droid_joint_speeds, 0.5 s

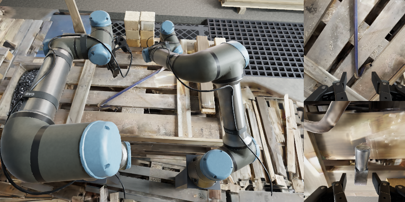R joints -62 -135 -80 -35 78 206, 800 -69 42, 37 -2 -93, 0 100 -2, 57. L joints -82 -80 -113 -77 92 59, 423 208 245, 0 0 -100, -78 -62 0, 55. Camera -141 -6 988, 48 0 -88, 5 -100 2

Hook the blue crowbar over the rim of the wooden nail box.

[-0.05, 0.39, -0.27, -0.11, 0.02, -0.05, 0.34, -0.07, -0.08, -0.02, 0.10, 0.00, -0.07, 0.37]
